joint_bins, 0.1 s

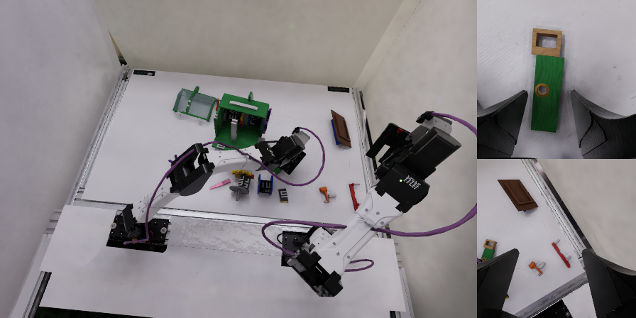R joints -42 54 79 -55 -10 -6, 209 -451 337, 76 -42 -50, -49 -87 0, 87. L joints -63 140 114 -21 -17 -16, 323 -210 37, 57 -44 -69, -62 -78 -2, 60. Camera -161 -50 922, 47 3 -88, 10 -99 2

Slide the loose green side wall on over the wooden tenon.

128 128 128 128 128 128 253 129 128 129 128 129 129 176
